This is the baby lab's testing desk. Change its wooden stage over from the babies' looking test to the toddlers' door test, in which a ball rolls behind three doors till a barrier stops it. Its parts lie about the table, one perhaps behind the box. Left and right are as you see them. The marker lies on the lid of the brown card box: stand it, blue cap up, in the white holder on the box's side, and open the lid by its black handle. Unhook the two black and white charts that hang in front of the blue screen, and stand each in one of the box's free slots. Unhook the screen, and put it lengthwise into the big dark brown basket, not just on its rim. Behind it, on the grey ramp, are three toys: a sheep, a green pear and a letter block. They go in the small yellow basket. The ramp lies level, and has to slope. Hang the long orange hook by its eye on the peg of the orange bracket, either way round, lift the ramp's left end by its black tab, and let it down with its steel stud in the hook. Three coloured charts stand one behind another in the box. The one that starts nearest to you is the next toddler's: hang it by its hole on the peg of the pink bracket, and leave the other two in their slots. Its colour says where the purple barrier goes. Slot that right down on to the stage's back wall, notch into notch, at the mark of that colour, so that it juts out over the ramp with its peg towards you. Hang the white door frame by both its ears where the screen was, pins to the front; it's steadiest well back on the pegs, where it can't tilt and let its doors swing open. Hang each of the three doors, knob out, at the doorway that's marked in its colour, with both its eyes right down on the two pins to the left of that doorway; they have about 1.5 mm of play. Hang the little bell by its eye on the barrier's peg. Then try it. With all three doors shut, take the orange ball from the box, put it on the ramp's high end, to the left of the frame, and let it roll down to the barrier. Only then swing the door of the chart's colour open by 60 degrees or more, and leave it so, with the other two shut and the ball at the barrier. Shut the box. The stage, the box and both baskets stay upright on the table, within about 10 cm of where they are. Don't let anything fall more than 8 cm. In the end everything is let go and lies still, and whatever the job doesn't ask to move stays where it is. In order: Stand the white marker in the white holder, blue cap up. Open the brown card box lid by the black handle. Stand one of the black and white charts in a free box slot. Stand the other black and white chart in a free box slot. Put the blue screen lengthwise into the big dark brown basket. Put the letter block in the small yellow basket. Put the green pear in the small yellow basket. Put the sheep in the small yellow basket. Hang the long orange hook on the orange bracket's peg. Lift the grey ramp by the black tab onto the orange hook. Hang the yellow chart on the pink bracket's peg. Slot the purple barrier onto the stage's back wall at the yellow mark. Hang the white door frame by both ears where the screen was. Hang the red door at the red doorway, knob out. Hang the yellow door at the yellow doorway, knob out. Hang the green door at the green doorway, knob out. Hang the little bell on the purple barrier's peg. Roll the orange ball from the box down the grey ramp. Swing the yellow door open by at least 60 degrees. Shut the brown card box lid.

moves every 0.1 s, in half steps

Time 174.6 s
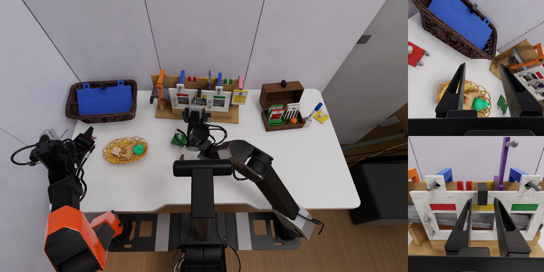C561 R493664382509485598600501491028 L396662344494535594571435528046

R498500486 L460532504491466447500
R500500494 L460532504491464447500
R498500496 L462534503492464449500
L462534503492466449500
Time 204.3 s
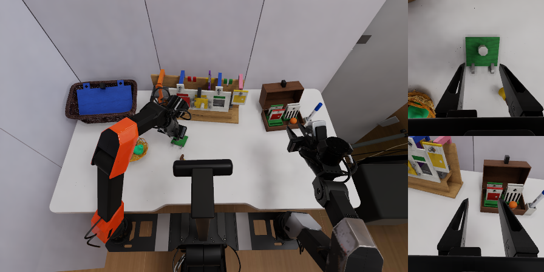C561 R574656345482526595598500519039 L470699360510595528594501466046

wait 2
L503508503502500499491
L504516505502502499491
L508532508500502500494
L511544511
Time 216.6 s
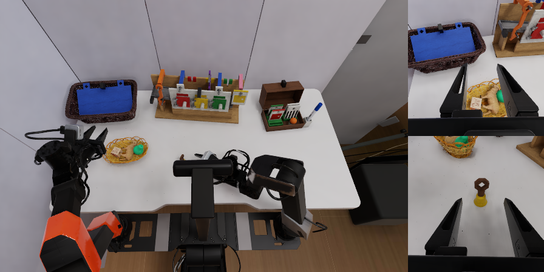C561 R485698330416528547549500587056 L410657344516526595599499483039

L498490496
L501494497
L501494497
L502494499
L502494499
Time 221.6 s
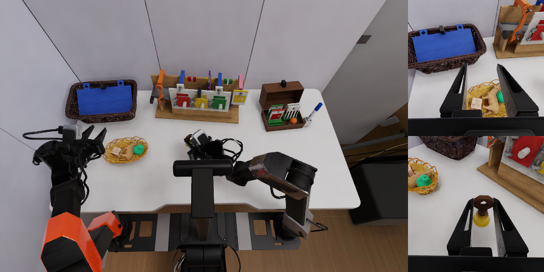C561 R482682348437527573576499565025 L410656344516525595599500483039

R550400583509562505490
R553402580510562502490
R555406574509562501490
R552414567508556503490
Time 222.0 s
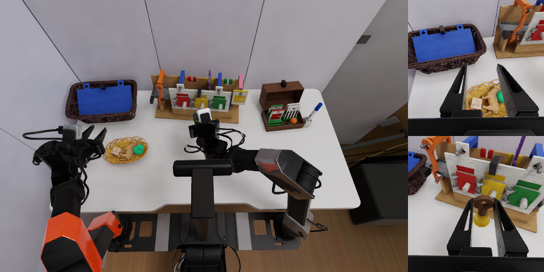C561 R495661365481520596598497520025 L410656344516525595599500483039

R548422562509552507490
R539446557507542506490
R527464554506532504490
R514482555502518499490
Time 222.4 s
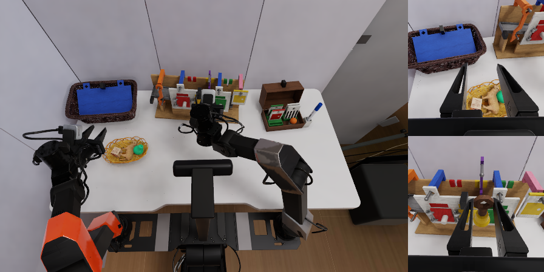C561 R502649375507514599600501493025 L410656344516525595599500483039

R504494555500506500490
R502502547
R502506536
R501506519
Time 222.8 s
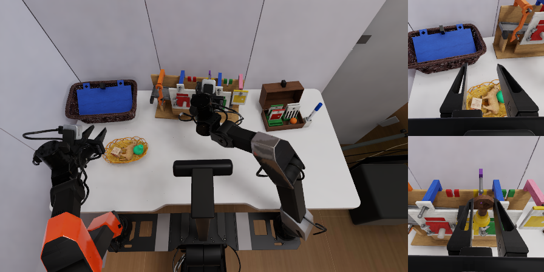C561 R503648382508514599600501492025 L410656344516525595599500483039

R501504508
R500504504
R500502504
R501502502
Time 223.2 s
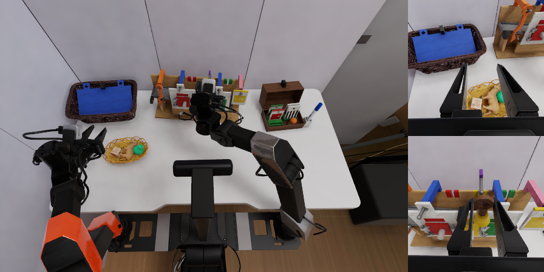C561 R503648383508514599600501492025 L410656344516525595599500483039

R501504502
R501504502
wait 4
R500500504497500499490
R498500510
R499498513
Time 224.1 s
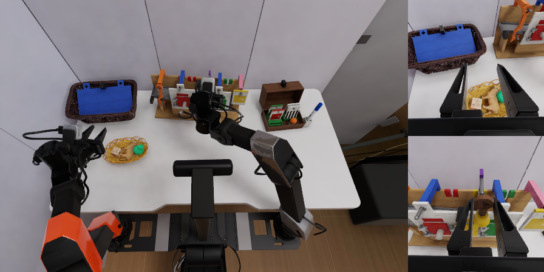C561 R503649384508516598600499492025 L410656344516525595599500483039

R498500512498502501490
R499500513
R500498515
R501498519
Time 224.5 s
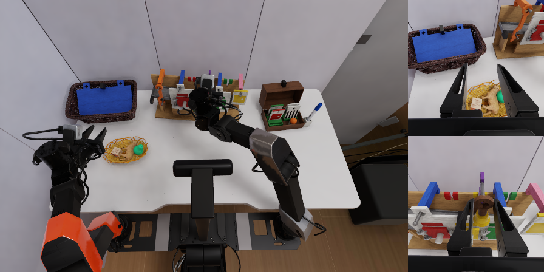C561 R503649387509517598600500491025 L410656344516525595599500483039

R502500521
R502500521
R502500521
R501504513
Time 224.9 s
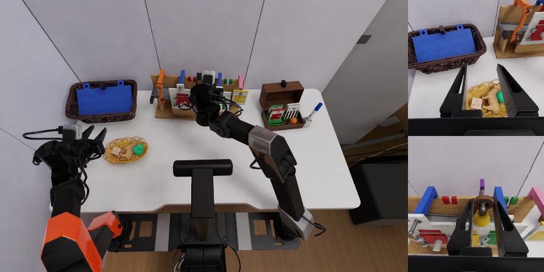C561 R503649391509517598600500491025 L410656344516525595599500483039

R500506504
R498506501
hold
hold
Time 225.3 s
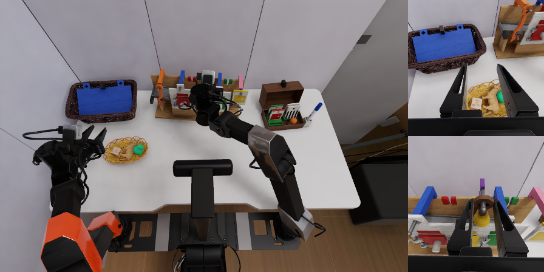C561 R503649391509517598600500491025 L410656344516525595599500483039

hold
R500500500500500500514
R500500500500500500513
R499500498500500500510
hold
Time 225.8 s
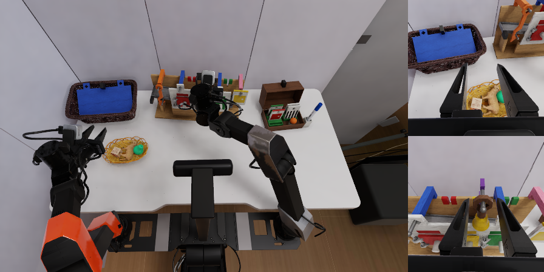C561 R503649391509517598600500491037 L410656344516525595599500483039

R500500500
hold
R499494487
R497490473
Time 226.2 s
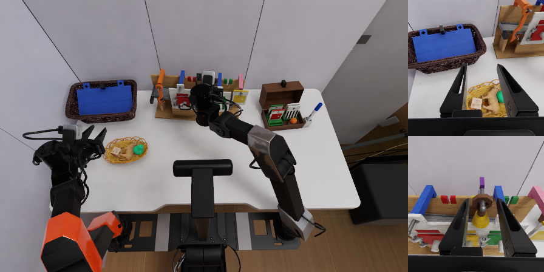C561 R503650391510517598600499490037 L410656344516525595599500483039

R497490458
R496486450
R509498450496496502520
R522508454490492502520
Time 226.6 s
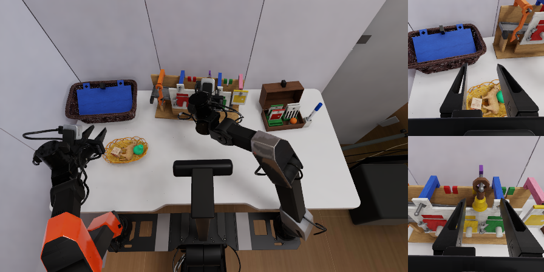C561 R503650382508519598600499492050 L410656344516525595599500483039

R552520454484492503511
R576526455482492503500
R605532462481496501500
R624534469480500500500
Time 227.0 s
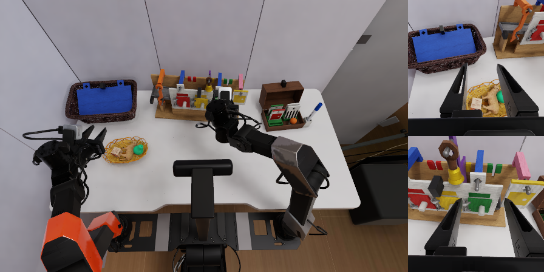C561 R517658375502533594600499498056 L410656344516525595599500483039

R630534480480502498500
R631534486481502495500
R631536490482502493500
R629542491479500492500
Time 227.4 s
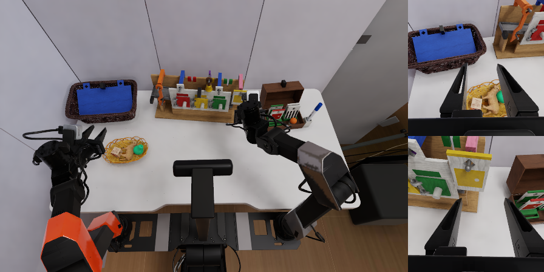C561 R541667373502547588600494500056 L410656344516525595599500483039

R628544489478500494500
R627546487479502496500
R626548484478502499500
R625550482477504501500
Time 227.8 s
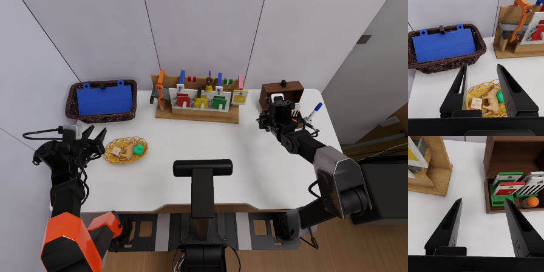C561 R565677371502560580600493504056 L410656344516525595599500483039

R628548485476506504500
R627550487474506506500
R620548495477502508500
R612548503479496507500
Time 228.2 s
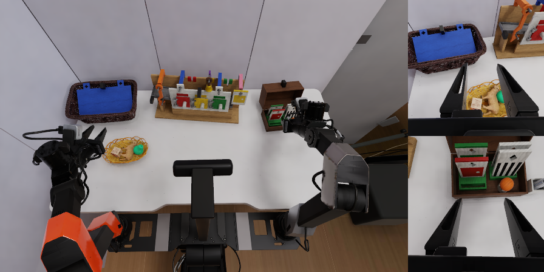C561 R588686369498572570600497507056 L410656344516525595599500483039

R593542510483494505500
R573540515486494504500
R541538520491496504500
R523540523494500502500
